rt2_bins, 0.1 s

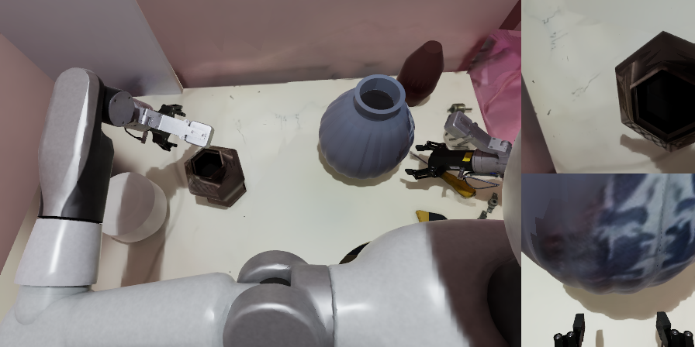R 362 -106 89, 35 67 -65, 88 -47 0, 69. L 385 494 241, 37 -9 -93, -88 29 -38, 69. Camera 5 206 844, 39 12 -91, 3 -99 -11

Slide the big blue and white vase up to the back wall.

0 131 134 128 128 128 128 0 128 128 128 128 128 128 0
